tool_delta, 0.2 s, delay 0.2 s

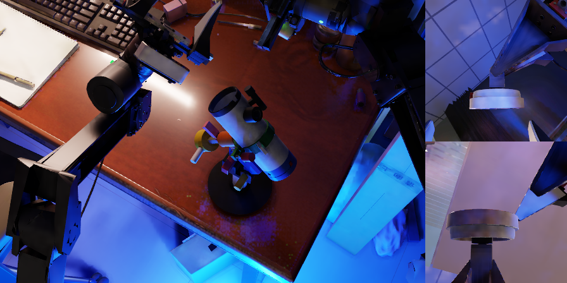R 25 412 483, -86 -3 50, -47 40 -79, 15. L -37 463 490, 64 -74 19, 76 63 -15, 73. Camera 879, -3 88 48, 100 3 0

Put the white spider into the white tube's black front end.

R496497498501499499485 L491505499499497498501
